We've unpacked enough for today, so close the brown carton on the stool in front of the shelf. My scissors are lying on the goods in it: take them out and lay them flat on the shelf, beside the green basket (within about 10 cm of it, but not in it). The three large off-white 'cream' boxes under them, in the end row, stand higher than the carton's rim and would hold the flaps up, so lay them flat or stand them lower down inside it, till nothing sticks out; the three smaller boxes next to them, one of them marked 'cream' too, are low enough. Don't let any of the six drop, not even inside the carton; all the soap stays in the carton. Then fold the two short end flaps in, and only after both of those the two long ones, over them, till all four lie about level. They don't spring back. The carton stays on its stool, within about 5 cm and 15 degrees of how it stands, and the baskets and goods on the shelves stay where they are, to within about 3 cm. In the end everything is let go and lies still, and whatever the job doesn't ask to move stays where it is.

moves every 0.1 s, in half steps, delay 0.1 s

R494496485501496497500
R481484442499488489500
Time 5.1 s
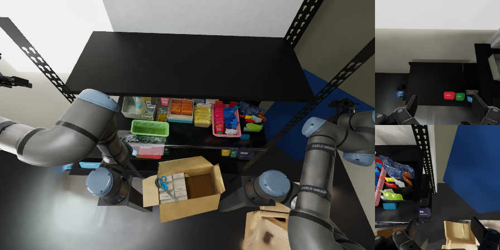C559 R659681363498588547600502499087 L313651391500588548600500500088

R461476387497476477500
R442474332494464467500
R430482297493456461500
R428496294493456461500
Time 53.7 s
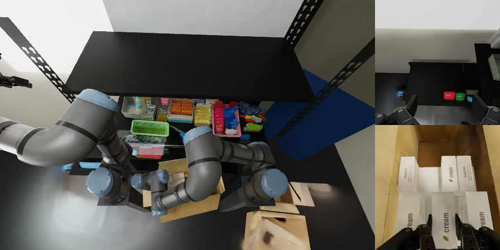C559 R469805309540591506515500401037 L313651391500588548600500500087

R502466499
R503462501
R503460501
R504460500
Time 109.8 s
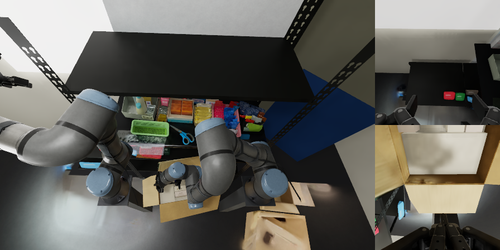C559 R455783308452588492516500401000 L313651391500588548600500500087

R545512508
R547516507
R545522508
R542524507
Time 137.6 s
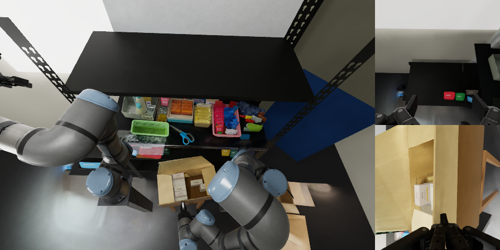C559 R497785285490578562512563423000 L313651391500588548600500500087

R494500539488500499500
R494502541488500499500
R494504537490500498500
R495508539490500498500
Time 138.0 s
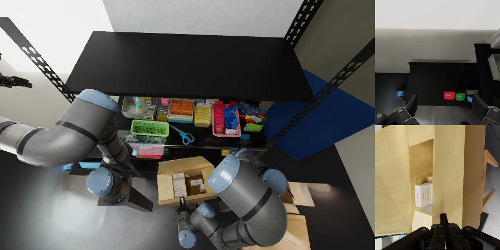C559 R496786290491580559513560421000 L313651391500588548600500500087

R494512539490500498500
R495512534490500498500
R496518536493500499500
R496522536493500499500
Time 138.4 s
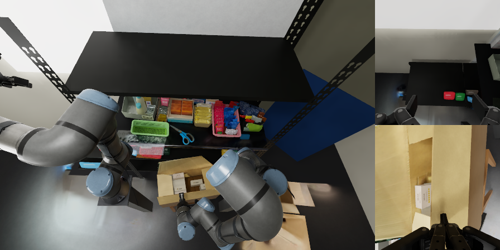C559 R495787294491583556513556418000 L313651391500588548600500500087

R497522533
R497524533
R497528533
R497526529
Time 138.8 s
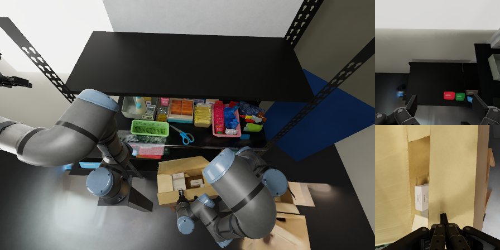C559 R495790298491584554513555417000 L313651391500588548600500500087

R497530529
R497532529
R497530524
R496532522
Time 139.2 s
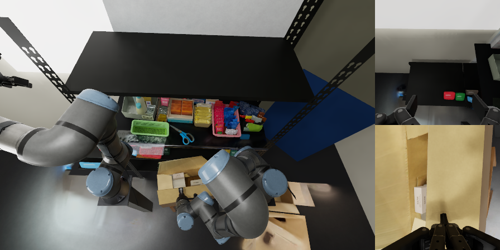C559 R494793301491584554513555417000 L313651391500588548600500500087

R497534520
R496534518
R498526514
R498524513
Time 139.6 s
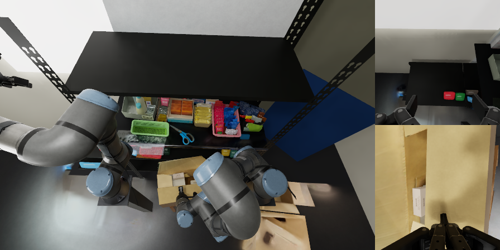C559 R494797303491584554513555417000 L313651391500588548600500500087

R498524510
R498524510
R498524510
R499520507
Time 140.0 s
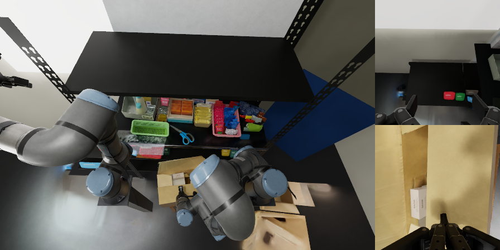C559 R494800305491584554513555417000 L313651391500588548600500500087

R498514505
R500510504
R499504503
hold
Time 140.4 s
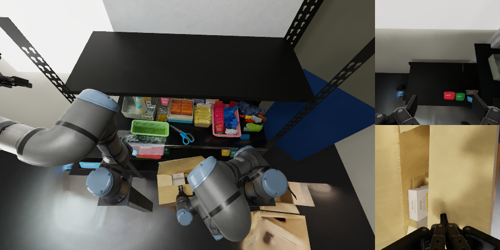C559 R494802305491584554513555417000 L313651391500588548600500500087

R500488500
R500476500
R500464500
R501456502
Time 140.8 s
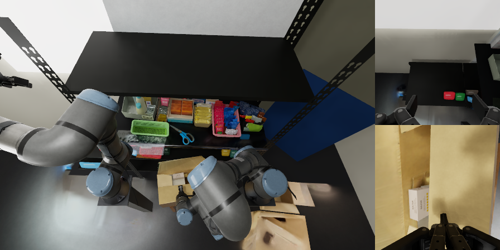C559 R494800305491584554513555417000 L313651391500588548600500500087

R501464502
R501474502
R501484502
R500492500
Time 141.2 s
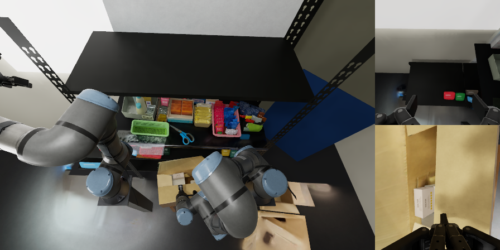C559 R494797305491584554513555417000 L313651391500588548600500500087

R500496500
hold
hold
hold
